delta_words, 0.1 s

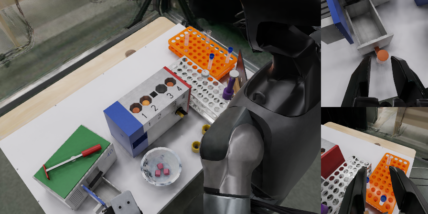R 222 530 645, -89 38 27, 30 2 96, 29. L -90 731 167, -34 70 63, 88 0 47, 27. Camera 773, 0 84 55, 100 0 0

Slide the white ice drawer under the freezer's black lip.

R right 0 tipaway 0 open 1 L down 8 tipnear 1 open 1
